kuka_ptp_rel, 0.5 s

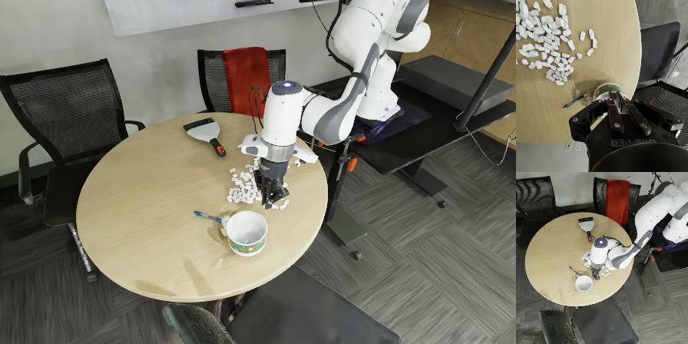R joints 31 48 -13 -83 15 140 6, 720 269 138, 16 8 -98, -8 99 7, 12. Camera 1023 710 776, -38 -61 -69, -86 52 1

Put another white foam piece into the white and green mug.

PTP_REL {A1 -3.66, A2 9.30, A3 2.67, A4 12.22, A5 -1.08, A6 1.61, A7 -8.26}
GRIP(0.4)
